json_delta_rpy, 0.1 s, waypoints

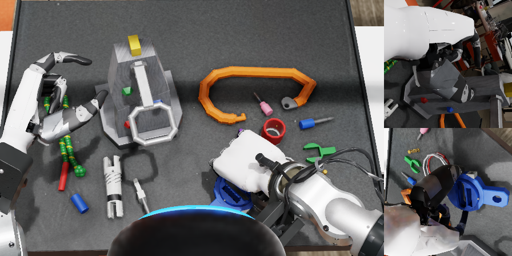R 273 -83 44, -2 -2 -100, 72 70 -2, 71, tips 6 56 185, -4 144 181, -14 82 116, -32 84 115, -51 89 116. L 367 125 229, 47 -88 1, -87 -46 -18, 41, tips -2 -68 185, -12 -127 180, -21 -81 116, -38 -83 114, -56 -87 113. Camera 2 17 861, 42 -3 -91, -1 -100 3

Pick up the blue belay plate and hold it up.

{"right": {"position": {"x": 3.5, "y": 3.1, "z": 7.0}, "rotation": {"roll": 0.7, "pitch": -1.0, "yaw": 0.7}, "grip": 0.26, "thumb": {"thumb_x": 0.0, "thumb_y": -0.1, "thumb_z": 0.0}, "middle": {"middle_x": 0.0, "middle_y": 0.0, "middle_z": -0.1}}, "left": {"position": {"x": -0.4, "y": 0.6, "z": 0.0}, "rotation": {"roll": -0.3, "pitch": 0.4, "yaw": -0.1}, "grip": 0.41, "thumb": {"thumb_x": 0.0, "thumb_y": 0.4, "thumb_z": 0.1}, "index": {"index_x": 0.1, "index_y": -1.6, "index_z": 0.3}}}
